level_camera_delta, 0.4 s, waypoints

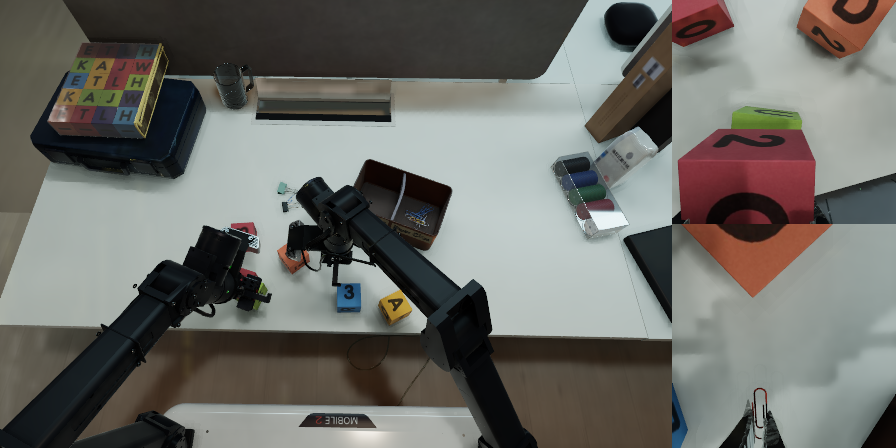R -2 834 320, -4 100 7, 7 -7 100, 6. L -191 777 235, 11 94 31, 95 0 -32, 43. Camera 895, 0 91 42, 100 0 0

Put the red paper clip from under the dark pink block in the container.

R553451531516512510494 L503494501500500501496
